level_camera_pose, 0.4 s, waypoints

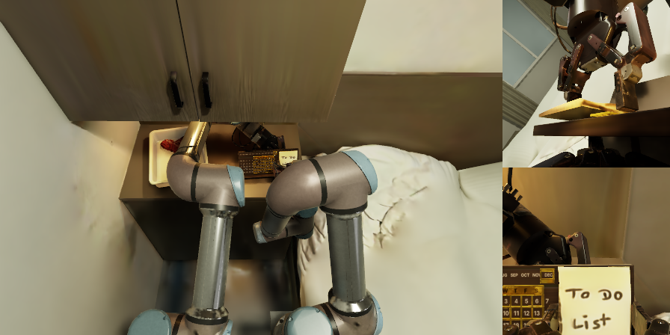R 172 1005 728, -9 42 90, 100 1 9, 79. L 168 1020 761, 77 39 -51, -61 69 -39, 0. Camera 1088, 1 82 57, 100 -2 0
R543751432491542590600501509079 L542755440577539449439569461000

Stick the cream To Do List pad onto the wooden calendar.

R543752433491543590600501509038
